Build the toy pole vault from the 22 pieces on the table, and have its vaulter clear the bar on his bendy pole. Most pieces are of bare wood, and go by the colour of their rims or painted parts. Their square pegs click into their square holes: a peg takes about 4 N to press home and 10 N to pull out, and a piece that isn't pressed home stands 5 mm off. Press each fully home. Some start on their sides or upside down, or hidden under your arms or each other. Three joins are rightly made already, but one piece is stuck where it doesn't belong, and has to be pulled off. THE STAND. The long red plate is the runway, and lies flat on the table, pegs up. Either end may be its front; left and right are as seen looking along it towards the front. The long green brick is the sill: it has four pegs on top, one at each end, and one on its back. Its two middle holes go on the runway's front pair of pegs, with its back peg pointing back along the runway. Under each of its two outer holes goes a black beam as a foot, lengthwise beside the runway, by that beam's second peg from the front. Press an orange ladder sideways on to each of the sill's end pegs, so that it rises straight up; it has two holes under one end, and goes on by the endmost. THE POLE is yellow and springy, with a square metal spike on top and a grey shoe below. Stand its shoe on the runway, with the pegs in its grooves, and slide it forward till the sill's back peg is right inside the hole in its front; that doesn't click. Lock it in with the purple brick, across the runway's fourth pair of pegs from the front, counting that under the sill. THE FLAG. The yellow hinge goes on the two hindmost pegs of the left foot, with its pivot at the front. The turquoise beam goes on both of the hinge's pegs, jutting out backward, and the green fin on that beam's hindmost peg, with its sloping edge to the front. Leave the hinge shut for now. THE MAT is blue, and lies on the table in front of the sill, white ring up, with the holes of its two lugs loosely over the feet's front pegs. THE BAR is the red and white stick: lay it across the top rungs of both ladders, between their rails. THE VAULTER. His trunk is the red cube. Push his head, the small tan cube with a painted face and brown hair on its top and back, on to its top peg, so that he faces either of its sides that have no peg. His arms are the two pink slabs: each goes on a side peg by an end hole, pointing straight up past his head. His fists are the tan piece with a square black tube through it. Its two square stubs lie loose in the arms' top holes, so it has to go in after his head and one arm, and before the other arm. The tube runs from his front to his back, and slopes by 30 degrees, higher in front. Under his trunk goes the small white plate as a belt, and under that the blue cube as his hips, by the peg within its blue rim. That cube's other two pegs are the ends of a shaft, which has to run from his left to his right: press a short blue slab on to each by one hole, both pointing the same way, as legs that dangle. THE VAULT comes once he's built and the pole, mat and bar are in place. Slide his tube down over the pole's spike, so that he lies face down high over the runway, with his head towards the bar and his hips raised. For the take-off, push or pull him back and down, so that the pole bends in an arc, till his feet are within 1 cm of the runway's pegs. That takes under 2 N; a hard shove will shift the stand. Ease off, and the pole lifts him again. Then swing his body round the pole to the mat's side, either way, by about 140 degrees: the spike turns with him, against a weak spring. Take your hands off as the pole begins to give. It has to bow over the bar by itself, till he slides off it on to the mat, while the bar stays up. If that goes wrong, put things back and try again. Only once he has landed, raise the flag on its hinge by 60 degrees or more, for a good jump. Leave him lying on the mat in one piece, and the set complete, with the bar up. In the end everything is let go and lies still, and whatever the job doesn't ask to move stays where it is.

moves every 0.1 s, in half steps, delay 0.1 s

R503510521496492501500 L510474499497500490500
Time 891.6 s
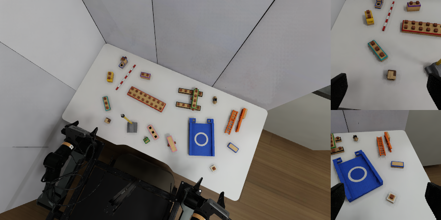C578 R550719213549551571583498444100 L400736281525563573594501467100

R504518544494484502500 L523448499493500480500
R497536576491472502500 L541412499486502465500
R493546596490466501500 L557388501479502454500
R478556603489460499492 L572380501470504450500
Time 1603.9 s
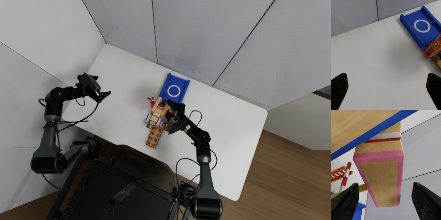C578 R501714302436524573522415548065 L423716328554571546565500424098

hold
hold
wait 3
R515494484 L496518495486492496500
R532488467 L489538491472484489500
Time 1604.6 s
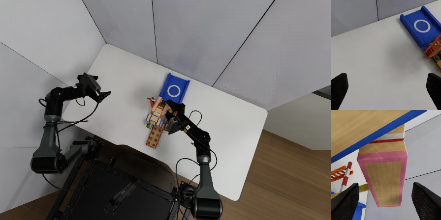C578 R501714302436525573521415548065 L423716328554571546565499424098

R553478442 L483570480450472482500
R562470425 L481596472435464477500
R574446457508512503500 L483608462427460473500
R580424495514526507500 L486608456426456472500
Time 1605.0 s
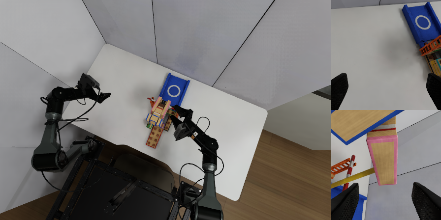C578 R510711294437524574523415547065 L420726325554576537575477439098

R583406535518540511500 L491606453424456470500
R585392559522548516500 L494602447424454470500
R591382569523554520500 L499598440426454472500
R594380569521556524500 L501596436426454472500
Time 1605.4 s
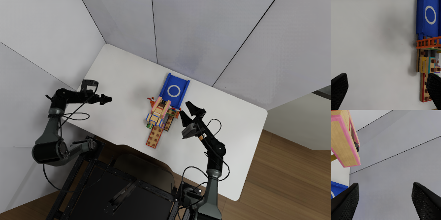C578 R522698299452513587536413533065 L418743318557580520582447476098

R596382565516558531494 L505590429424454473500
R595386561514558538494 L510586426424452473500
R596400557508558549487 L517580419425452475500
R597412551501558557489 L521576414427452476500
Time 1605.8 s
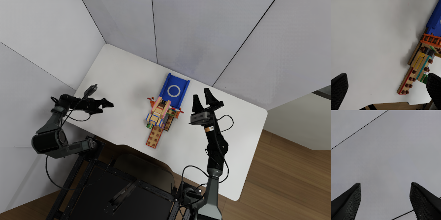C578 R537679310482498598557418509057 L418757307565576504574436523098

R578438538497550558485 L514550443450468485500
R560460527493540556490 L508524472475482492500
R535484520488530550486 L505506493492494497500
R522496516484524548489 L505502496496498495500
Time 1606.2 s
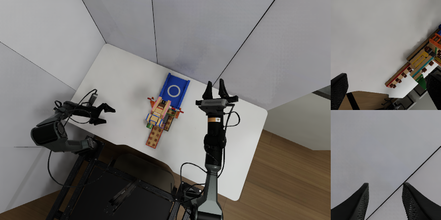C578 R548669317510498600580440491038 L420765300570572497563441551098

R498510513479518555485 L505502493496498495500
R481520511473514563490 L505502493
R443538504462506569486 L505502493
R414550498456498572489 L505502493
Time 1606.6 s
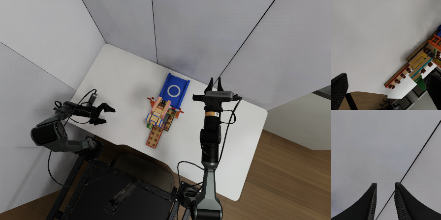C578 R547671319518516597594467488018 L420765300570572498562441552098

R386556484453486565484 L505502493
R374554476452480557489 L506500495
R367546464454474550500 L505500496
R364540456457470542500 L503498497
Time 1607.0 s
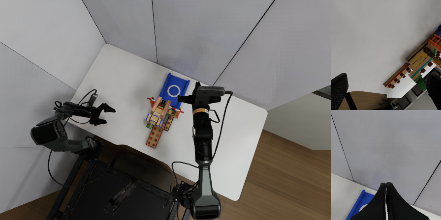C578 R528679316500545589600503498000 L420765299570571497561441552098

R365534445459466535500 L503498497
R367528438462464533500 L503498497
R373528430465462527500 L503498497
R378530423467462523500 L503498497
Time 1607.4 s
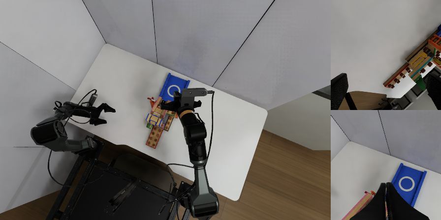C578 R505685307473561574596526513000 L420765300570571497561441553098

R410542432475472514500 L503500497
R441556440482482507500
R472538461491490502500
R490506482
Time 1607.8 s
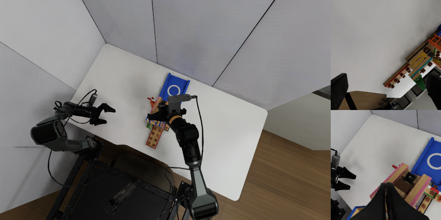C578 R491694296457570558590538521000 L420765299571571497561441553098

R499484496508498501500
R502480499508500501500
R502482499507500499500
R502484499507500499500
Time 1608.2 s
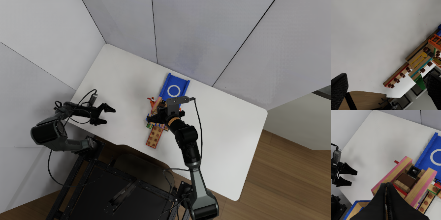C578 R490695295456570557590538522000 L420765299571571497561441553098

R502484499507500499500
R502484499507500499500
R502484499
R502484499
R503486500
R503492500
